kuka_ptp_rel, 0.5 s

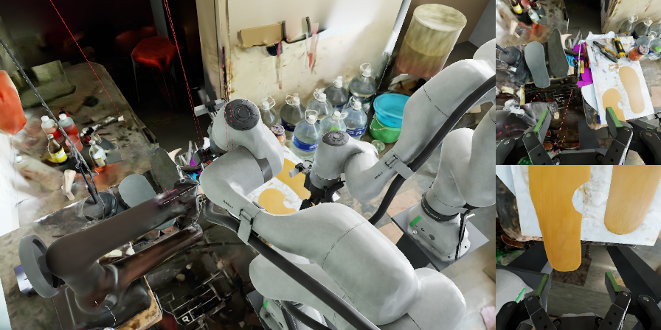R joints 60 -3 3 -152 11 151 42, 188 83 113, -6 7 -100, 23 -97 -9, 90. L joints 4 -63 7 -161 1 126 10, 347 353 397, 48 -2 -88, -1 -100 2, 90. Camera -266 591 1173, 55 -30 -78, -47 -88 1

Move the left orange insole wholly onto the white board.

R: PTP_REL {A1 9.58, A2 4.21, A3 -4.62, A4 0.57, A5 1.58, A6 1.99, A7 2.51}
